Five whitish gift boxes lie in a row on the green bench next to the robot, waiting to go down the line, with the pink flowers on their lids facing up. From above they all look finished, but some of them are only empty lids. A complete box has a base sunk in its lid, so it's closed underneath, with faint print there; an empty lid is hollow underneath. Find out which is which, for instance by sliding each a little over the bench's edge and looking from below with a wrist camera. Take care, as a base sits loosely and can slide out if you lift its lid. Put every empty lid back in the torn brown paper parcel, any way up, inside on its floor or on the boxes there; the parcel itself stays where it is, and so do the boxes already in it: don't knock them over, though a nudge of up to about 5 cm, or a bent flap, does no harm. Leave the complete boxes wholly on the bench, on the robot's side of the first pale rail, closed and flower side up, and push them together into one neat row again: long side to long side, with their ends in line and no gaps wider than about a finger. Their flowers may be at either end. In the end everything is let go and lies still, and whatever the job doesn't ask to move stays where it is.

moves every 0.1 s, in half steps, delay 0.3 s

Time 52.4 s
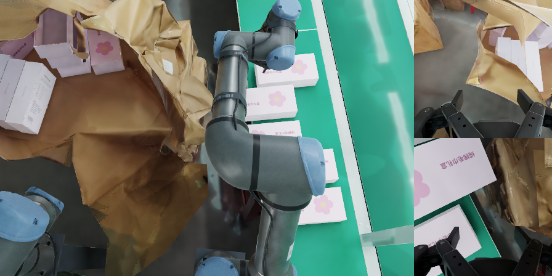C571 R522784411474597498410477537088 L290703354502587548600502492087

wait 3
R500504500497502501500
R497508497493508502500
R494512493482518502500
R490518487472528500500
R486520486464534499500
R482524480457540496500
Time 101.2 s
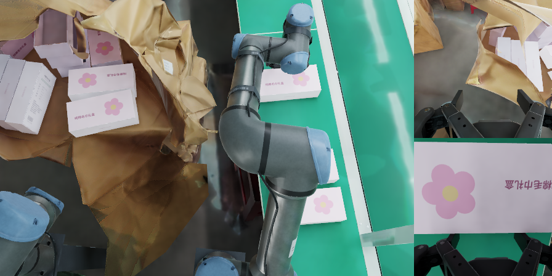C571 R555802416500600500400500493087 L290703354502587548600502492087

R502496473
R502494467
R502494467
R502496467
R502496467
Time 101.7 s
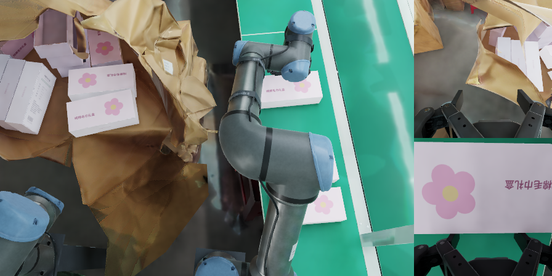C571 R555802410500600500400500493087 L290703354502587548600502492087

R501496475
R501494475
R502496473
R502496467
R504496467
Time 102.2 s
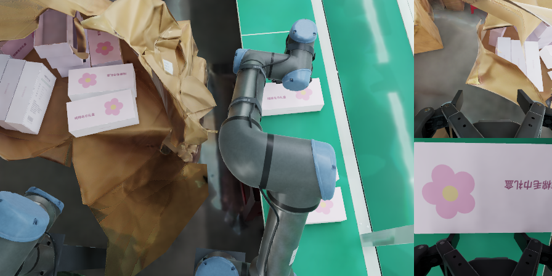C571 R556801403500600500400500493087 L290703354502587548600502492087

R502496467
R502496467
R501496475
R503494475
R504496474
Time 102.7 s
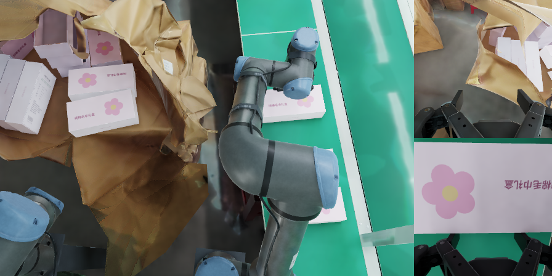C571 R556801396500600500400500493087 L290703354502587548600502492087

R502496467
R502496467
R502496467
R502496467
R501496475
